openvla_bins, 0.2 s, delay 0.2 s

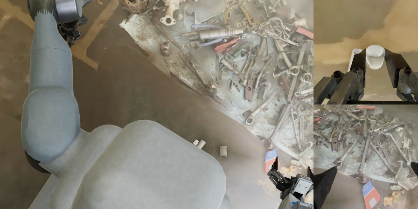R 428 180 1230, 25 -67 70, 95 30 -6, 101. L -346 -232 1510, -24 41 88, 74 67 -11, 25. Camera 1467, 0 -17 -99

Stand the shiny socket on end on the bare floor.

128 128 128 128 128 128 255 152 138 110 137 141 130 0
